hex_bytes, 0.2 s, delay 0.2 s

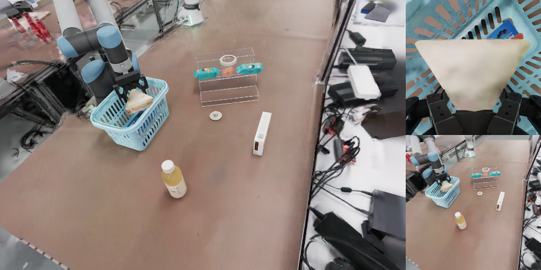R -367 609 764, 1 100 -1, -89 0 -45, 67. Camera 759, -9 76 65, 99 11 0

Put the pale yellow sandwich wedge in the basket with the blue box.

8018027FE8008008008B6
